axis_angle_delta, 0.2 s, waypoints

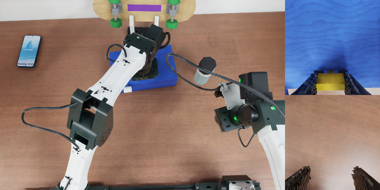R 223 -237 173, 25 7 -97, 26 -96 0, 47. L 415 18 94, 14 1 -99, 8 -100 0, 30. Camera 23 20 891, 37 0 -93, -3 -100 -1

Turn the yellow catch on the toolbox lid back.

right position: 0.0 0.0 0.0; rotation: -0.16 -0.88 0.44 0.1; gripper: 4.7
left position: -0.1 0.0 -0.2; rotation: 0.03 0.00 -1.00 11.4; gripper: 0.0
